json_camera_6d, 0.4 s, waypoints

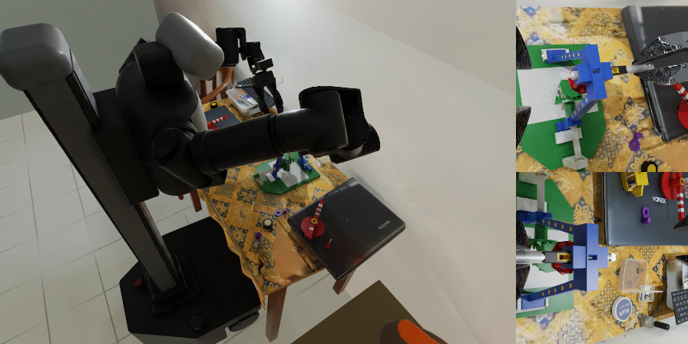R 170 -83 1114, -35 3 94, 87 -37 33, 12. L 64 -229 1171, 34 88 32, -91 39 -12, 33. Camera 959, 0 -67 -74
{"right": {"position": [0.170, -0.083, 1.114], "rotation": [-0.354, -0.929, -0.108, 0.867, -0.369, 0.335], "gripper": 0.012}, "left": {"position": [0.064, -0.229, 1.171], "rotation": [0.230, 0.251, -0.940, -0.912, 0.394, -0.118], "gripper": 0.033}}

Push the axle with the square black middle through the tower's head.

{"right": {"position": [0.165, -0.089, 1.119], "rotation": [-0.352, -0.930, -0.110, 0.868, -0.368, 0.334], "gripper": 0.000}, "left": {"position": [0.065, -0.229, 1.170], "rotation": [0.230, 0.251, -0.940, -0.911, 0.394, -0.118], "gripper": 0.033}}
